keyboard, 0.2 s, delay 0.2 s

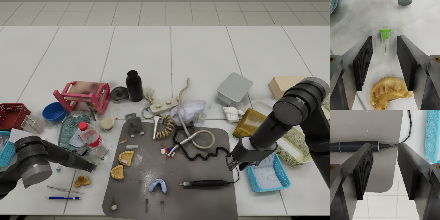R 239 627 197, 1 100 0, 100 -1 0, 27. L -309 752 241, 8 98 16, 91 0 -43, 28. Camera 771, 0 82 57, 100 0 0

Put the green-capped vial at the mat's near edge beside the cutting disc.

R> z3 L> x25
